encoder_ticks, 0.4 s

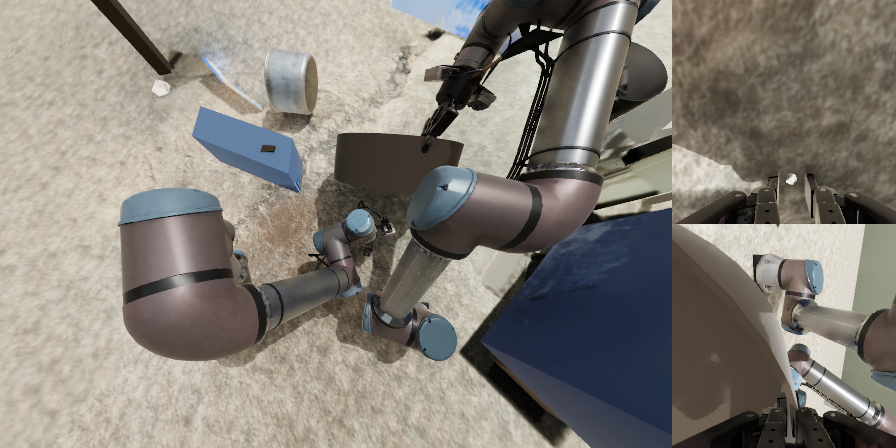R joints 77 -53 40 -16 -78 -98, 489 -222 396, -78 41 -47, -52 -2 85, 6. L joints 23 -68 126 -160 -98 32, 290 -149 9, -4 -27 -96, 98 -17 0, 26. Camera 152 -31 837, 25 5 -97, 6 -100 -4
2921,1444,2506,1871,1161,935,6,2304,1269,3478,223,935,2415,26

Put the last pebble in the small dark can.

2921,1446,2508,1867,1163,935,0,2304,1272,3477,222,935,2414,26
